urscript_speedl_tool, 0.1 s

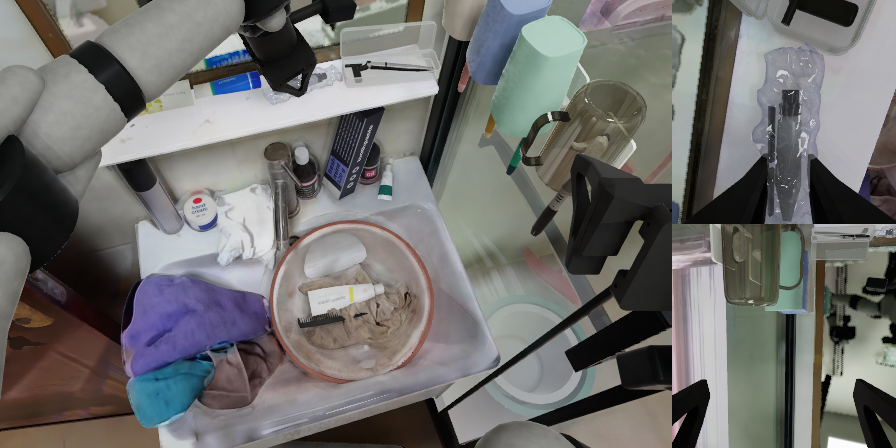R 205 256 179, 2 37 93, -100 2 2, 90. L -63 493 499, 20 96 19, 49 8 -87, 24. Camera 954, -1 88 48, 100 1 0

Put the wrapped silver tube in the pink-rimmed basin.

speedl(in_tool([0.000, 0.000, 0.000, 0.00, 0.00, 0.00]), a=5) # right
rq_move(2) # right
speedl(in_tool([0.013, 0.000, -0.007, 0.01, 0.02, 0.02]), a=5) # left
rq_move(255) # left
